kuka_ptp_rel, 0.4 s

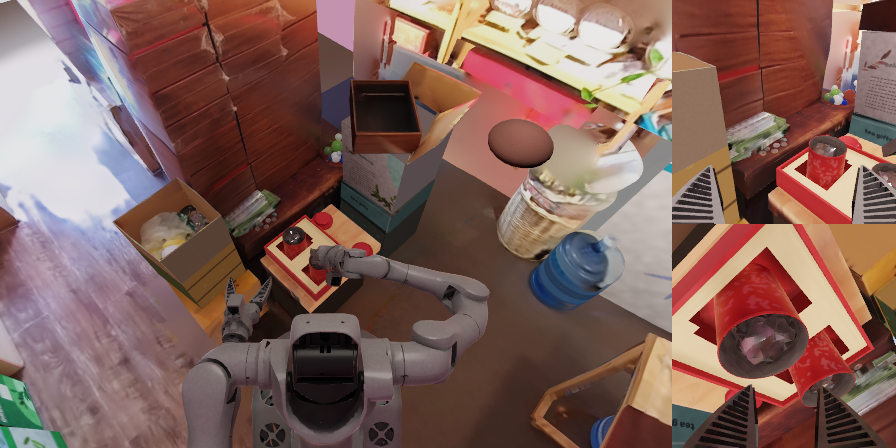R joints -3 -48 -72 -128 -66 11 66, 513 31 179, 57 33 -75, -13 94 31, 54. L joints 127 -3 -8 -163 -6 16 -6, 345 255 276, 94 -1 -34, -1 -100 1, 119. Camera -191 -8 1383, 57 -2 -82, -1 -100 1

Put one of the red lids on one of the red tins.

R: PTP_REL {A1 -12.28, A2 -3.81, A3 12.77, A4 -6.10, A5 15.39, A6 -28.20, A7 0.61}
R: GRIP(94.8)
L: PTP_REL {A1 -16.80, A2 3.25, A3 6.24, A4 6.05, A5 4.49, A6 9.78, A7 3.26}
L: GRIP(76.3)
